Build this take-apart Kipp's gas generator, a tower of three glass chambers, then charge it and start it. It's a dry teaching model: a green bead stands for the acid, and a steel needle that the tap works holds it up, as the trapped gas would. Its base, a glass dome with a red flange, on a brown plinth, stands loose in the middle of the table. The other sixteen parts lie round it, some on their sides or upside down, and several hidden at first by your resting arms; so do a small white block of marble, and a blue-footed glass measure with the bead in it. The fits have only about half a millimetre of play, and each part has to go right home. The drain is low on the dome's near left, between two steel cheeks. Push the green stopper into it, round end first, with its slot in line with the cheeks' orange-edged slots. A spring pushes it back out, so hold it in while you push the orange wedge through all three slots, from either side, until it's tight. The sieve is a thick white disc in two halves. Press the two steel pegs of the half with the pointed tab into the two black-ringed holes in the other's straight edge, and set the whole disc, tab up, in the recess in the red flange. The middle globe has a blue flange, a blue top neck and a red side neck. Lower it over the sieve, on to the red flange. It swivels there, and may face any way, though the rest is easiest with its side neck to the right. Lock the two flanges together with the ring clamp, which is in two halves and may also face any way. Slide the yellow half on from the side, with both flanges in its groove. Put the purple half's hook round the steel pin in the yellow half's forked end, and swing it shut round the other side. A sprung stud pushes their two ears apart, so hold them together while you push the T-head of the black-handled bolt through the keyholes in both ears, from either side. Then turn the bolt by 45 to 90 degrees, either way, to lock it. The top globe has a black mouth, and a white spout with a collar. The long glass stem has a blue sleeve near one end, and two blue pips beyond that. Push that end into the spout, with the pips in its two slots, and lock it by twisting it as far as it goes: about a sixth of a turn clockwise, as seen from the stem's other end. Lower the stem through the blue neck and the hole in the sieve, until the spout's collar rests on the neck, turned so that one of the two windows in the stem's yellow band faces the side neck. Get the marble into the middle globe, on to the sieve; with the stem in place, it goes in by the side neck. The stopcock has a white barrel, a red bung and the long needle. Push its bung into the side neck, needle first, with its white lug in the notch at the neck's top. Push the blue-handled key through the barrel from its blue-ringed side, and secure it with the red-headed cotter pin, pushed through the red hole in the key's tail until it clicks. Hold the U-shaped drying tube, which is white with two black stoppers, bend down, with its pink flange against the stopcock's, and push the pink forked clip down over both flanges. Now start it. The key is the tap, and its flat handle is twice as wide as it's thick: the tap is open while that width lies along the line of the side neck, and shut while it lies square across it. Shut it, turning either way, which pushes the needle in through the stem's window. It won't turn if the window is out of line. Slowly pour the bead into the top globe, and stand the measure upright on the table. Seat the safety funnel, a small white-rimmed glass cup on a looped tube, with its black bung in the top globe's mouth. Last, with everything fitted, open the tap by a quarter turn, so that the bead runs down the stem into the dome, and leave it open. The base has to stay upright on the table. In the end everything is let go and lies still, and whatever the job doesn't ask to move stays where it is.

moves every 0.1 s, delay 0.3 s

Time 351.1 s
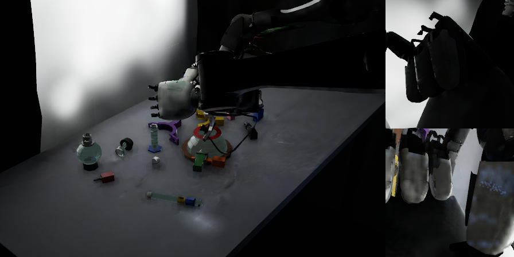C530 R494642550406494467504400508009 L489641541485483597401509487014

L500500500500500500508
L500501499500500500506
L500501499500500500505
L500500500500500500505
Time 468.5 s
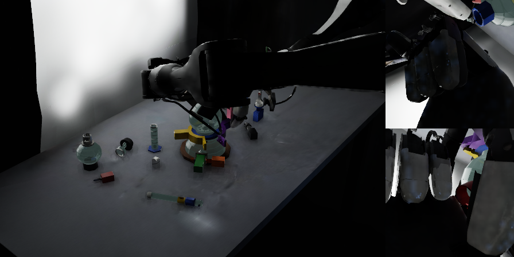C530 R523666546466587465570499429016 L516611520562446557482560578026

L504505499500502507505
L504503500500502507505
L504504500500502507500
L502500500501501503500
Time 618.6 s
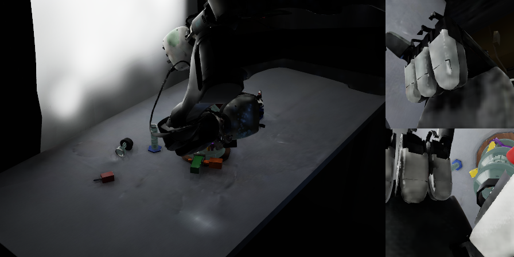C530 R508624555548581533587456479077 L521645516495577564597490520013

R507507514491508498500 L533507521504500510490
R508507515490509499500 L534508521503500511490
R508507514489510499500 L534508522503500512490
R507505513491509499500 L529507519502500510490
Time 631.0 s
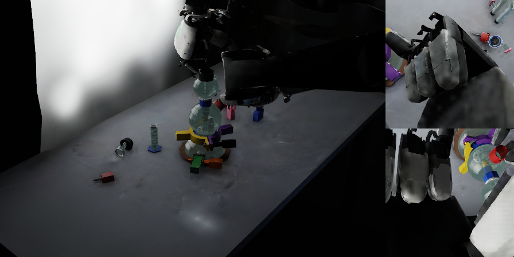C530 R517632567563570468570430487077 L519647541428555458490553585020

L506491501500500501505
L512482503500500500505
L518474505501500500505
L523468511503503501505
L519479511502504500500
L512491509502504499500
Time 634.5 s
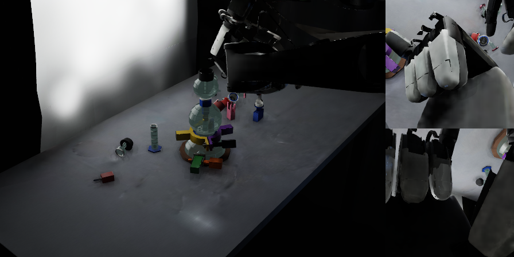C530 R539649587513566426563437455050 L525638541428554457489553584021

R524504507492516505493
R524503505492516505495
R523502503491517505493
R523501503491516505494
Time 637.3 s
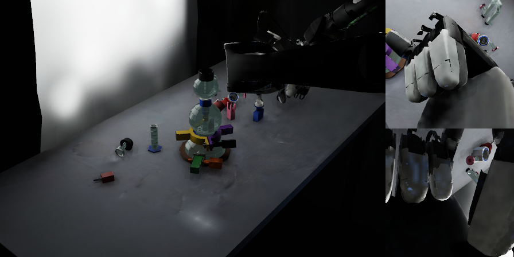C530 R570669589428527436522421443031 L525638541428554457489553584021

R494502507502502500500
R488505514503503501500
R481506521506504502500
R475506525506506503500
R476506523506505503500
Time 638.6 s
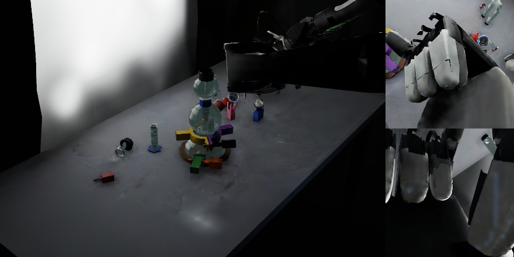C530 R550673608418530451517432429031 L525638541428554457489553584021

R483504494
R486503495
R490501496
R492501496
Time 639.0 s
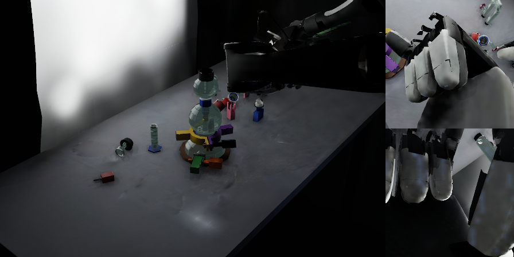C530 R543674607418528450519432429031 L525638541428554457489553584021

R492502495
R491502494
R490503492
R490503492
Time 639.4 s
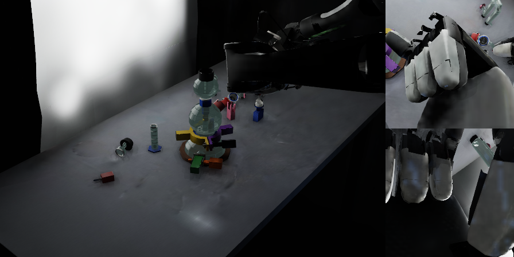C530 R541675606418528451519432429031 L525638541428554457489553584021

R493502492500499501472
R494502492500499501472
R496502493499498500485
R498501497500499500488
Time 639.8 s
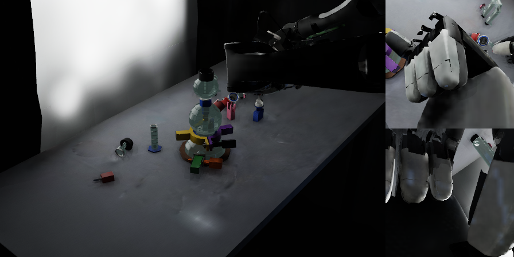C530 R539675606417529451518432429018 L525638541428554457489553584021

R498501496499500500488
R500501498500499500488
hold
hold
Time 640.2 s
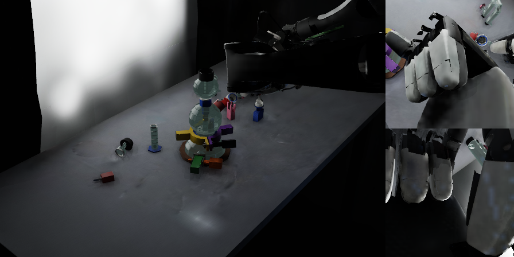C530 R538675605417528451519432429016 L525638541428554457489553584021

hold
hold
hold
hold
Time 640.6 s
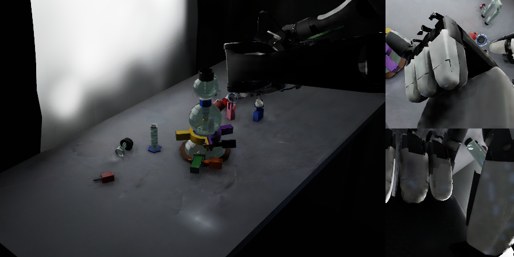C530 R538675605418528450520432429016 L525638541428554457489553584021

R500500500500500500516
R500500499500500500516
R500500500500500500513
R500500501500500500508
R507498505500500500506
R513496507500500500505
R515495509500501499505
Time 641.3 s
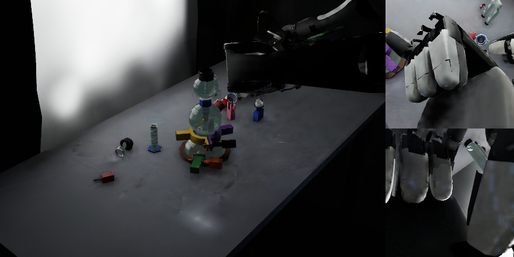C530 R538676604418528450520432429021 L525638541428554457489553584021

R513496511
R510496509
R509497507
R509497506
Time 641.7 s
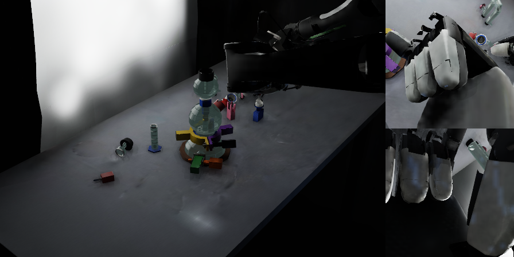C530 R541675606418528449520432430022 L525638541428554457489553584021

R509497506
R509497506
R508497507
R507498505
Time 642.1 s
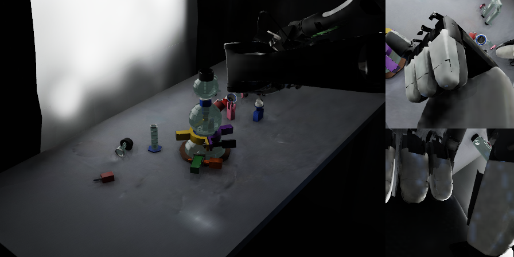C530 R543674607419528449520432430022 L525638541428554457489553584021

R504499503
R502499503
R501499502
hold
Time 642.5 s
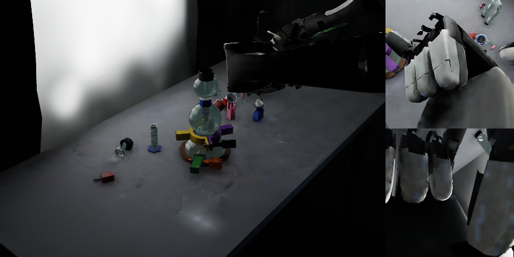C530 R545673609418528449520432430022 L525638541428554457489553584021

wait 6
L497503505501501499505
L495506511503503498505
L492510522508507497509
L488512528510510496509
L484515528510511496513
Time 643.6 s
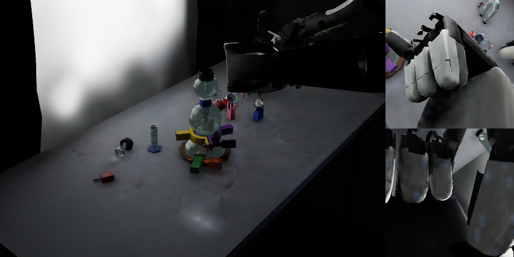C530 R546673609418528450520432430022 L525638544427556461493551586021

L480516527511510496512
L478516525511509496516
L476517522511509496514
L478516521512509497518
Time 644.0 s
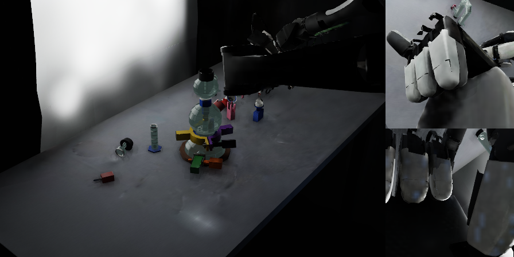C530 R546673609418528450520432430022 L522642557426565483510536593029

L480516520511508497515
L490515520510509496513
L498513522510510495510
L508511522508510495508
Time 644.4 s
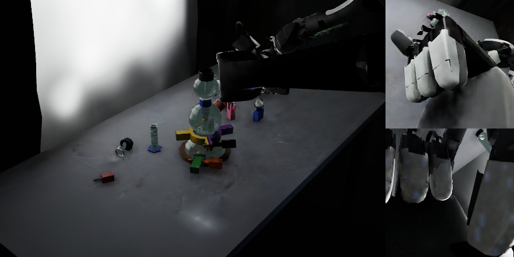C530 R546673609418528450520432430022 L516647567430571506525516596042

L512510520506509496506
L513508516504507497505
L511506512502505498505
L509504509501504498505
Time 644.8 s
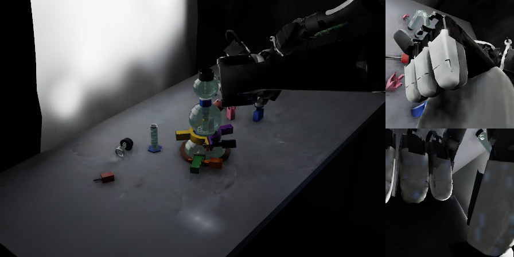C530 R546673609418528450520432430022 L519649576437573526539500592047

L508503508501504498505
L507503507501503498500
L505502505501502499500
L505502505501502499500
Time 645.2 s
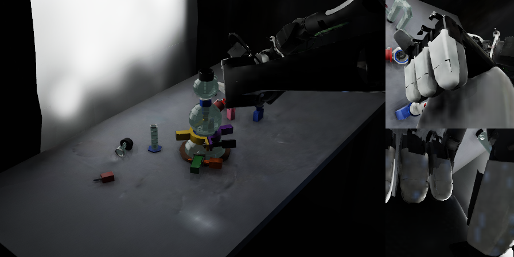C530 R546673609418528450520432430022 L524651580442574533545496589047

L504502504501502499500
L504503504501502499500
L503503504501502499500
L501502502
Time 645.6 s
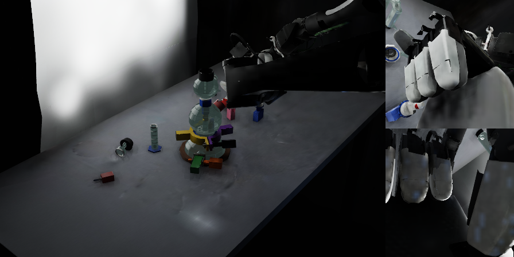C530 R546673609418528450520432430022 L526651582444575536549494587048

hold
L498501500
hold
L498501500
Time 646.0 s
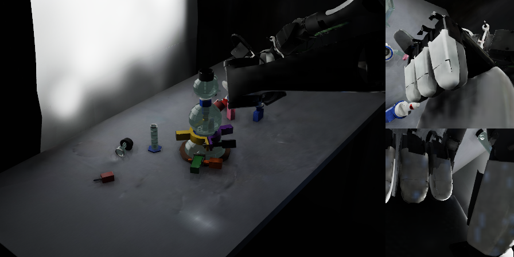C530 R546673609418528450520432430022 L527651583446575538550492586048

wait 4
L510502496498502500500
L520503493497503501500
L530510491499503499500
L536516490500503497500
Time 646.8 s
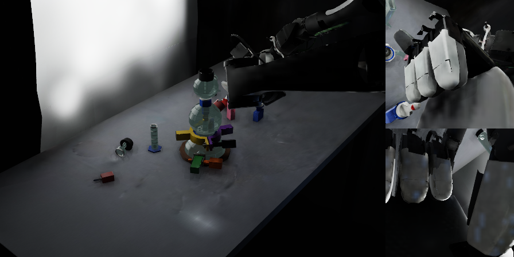C530 R546673609418528450520432430022 L527652583445575537550494586048

L538520488500502496500
L526513492500502497500
L522516494
L520521493501501498500
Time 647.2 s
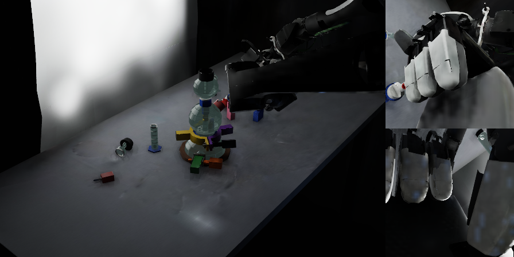C530 R546673609418528450520432430022 L537657579447576537552494585048

L519523493
L514519494
L509516497499501499500
L505514500
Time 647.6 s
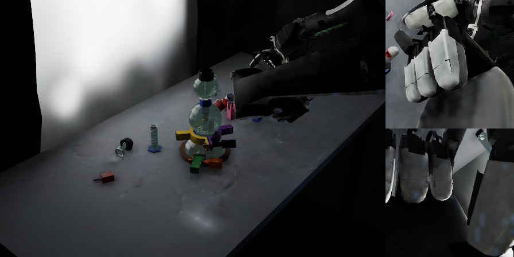C530 R546673609418528450520432430022 L545664576450577539553492584048

L502513500
L502512500500500500500
L504510499
L501507501
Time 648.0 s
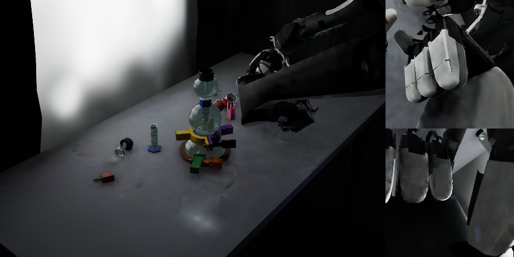C530 R546673609418528450520432430022 L548669576451578539554492584048

L499506502
L497507502
L497507502
L497507502499500500500
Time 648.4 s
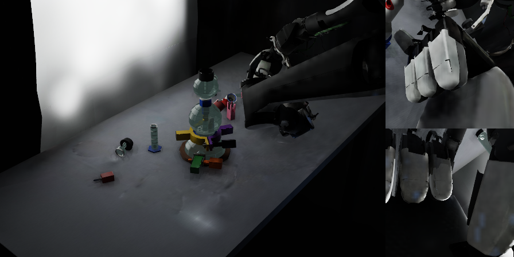C530 R546673609418528450520432430022 L549672576452578539555492583048

L498504502499500500460
L499501501500500500460
L500499501501500500463
L500499500500500500469
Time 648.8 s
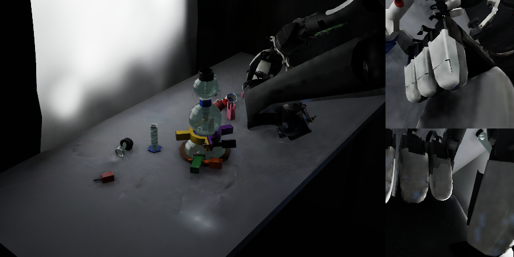C530 R546673609418528450520432430022 L548675576452579539555492583040

L500500500500500500469
L500499500500500500469
hold
hold
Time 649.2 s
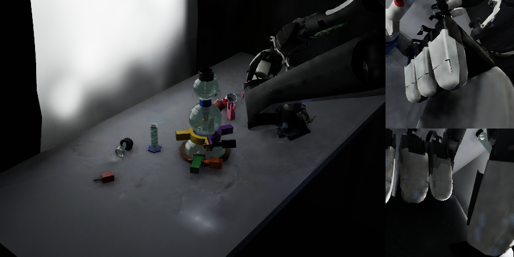C530 R546673609418528450520432430022 L548675577452579539555492583034

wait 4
R503495504503499499506 L500488501
R506490509506497499506 L499476501
R510486513511493498508 L496466502502500500490
R511484514514491498508 L492461503504500501490
R509486510514490498509 L485462501505498501490
R507488506512490499508 L479464500505496501490
R504492503509493500506 L481472500505497501490
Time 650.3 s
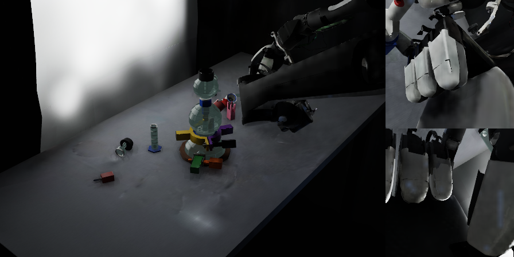C530 R550670612424538447524440424026 L547666576452579539554492584034

R502494502508493500507 L480472500505497502490
R502496501509491499507 L477471498505496502490
R500496500508493500506 L477471499505495501490
R500496500508492500507 L475469499506495501490
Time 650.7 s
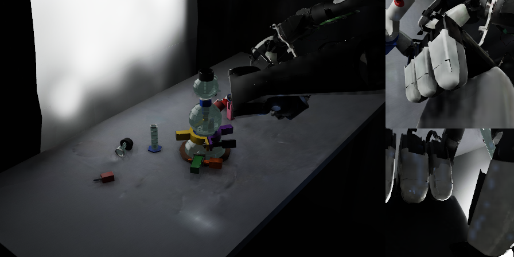C530 R552667614432548444532451419029 L541655576449576541551488585034

R500497499509491499507 L474468498506495502490
R498496499508493500506 L476470498506496502490
R498497498509491500507 L476470498506495502490
R498498498509491500506 L475469497506495502490
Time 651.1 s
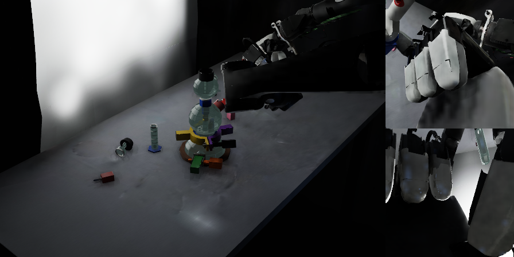C530 R553667614440555443541460418032 L532645576446573542546483587034

R498498498508492501506 L477470497506496501490
R497498498510491501507 L485481498504497501490
R497498497512489501506 L493492499
R496499497513488500507 L499498500
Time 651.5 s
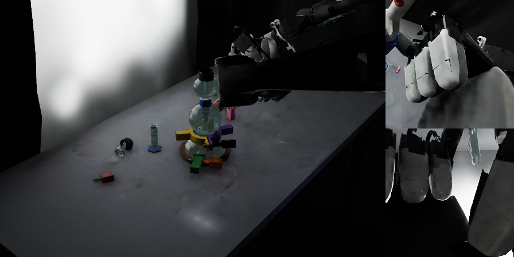C530 R553666614448564443551470419034 L524634575442569544541478588034

R495499496513488500507
R495499497514488500508
R494499497514488500507
R493498497514489500508
